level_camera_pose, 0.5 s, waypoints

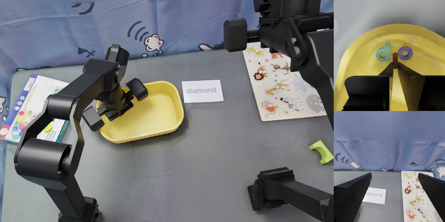R 208 501 416, -10 66 74, 99 -2 16, 85. L -133 768 305, 0 100 0, 79 0 61, 6. Camera 784, 1 93 38, 100 -1 0
R552625354490566574599498516085 L467692326500600500579500561006

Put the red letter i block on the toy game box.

L467676326499600501580500560000
